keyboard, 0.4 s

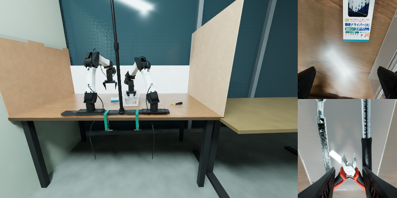R -179 322 1190, 1 100 0, 100 -1 8, 41. L -395 218 1216, -2 100 6, 97 0 26, 91. Camera 369, 0 26 97, 100 0 0

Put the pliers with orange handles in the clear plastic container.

R> r1 x41
